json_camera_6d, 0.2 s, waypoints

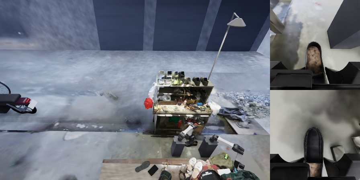R 1490 1267 1994, -19 97 15, -94 -22 25, 73. L 1053 973 2398, 68 66 33, -6 50 -86, 74. Camera 1946, 0 -81 -59
{"right": {"position": [1.490, 1.267, 1.994], "rotation": [-0.276, 0.095, -0.956, -0.943, -0.219, 0.251], "gripper": 0.073}, "left": {"position": [1.053, 0.973, 2.398], "rotation": [0.733, -0.564, -0.381, -0.062, 0.503, -0.862], "gripper": 0.074}}

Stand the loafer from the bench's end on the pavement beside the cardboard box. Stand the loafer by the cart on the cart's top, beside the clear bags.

{"right": {"position": [1.491, 1.275, 1.998], "rotation": [-0.279, 0.093, -0.956, -0.943, -0.214, 0.254], "gripper": 0.073}, "left": {"position": [1.054, 0.979, 2.403], "rotation": [0.733, -0.565, -0.379, -0.059, 0.503, -0.862], "gripper": 0.074}}
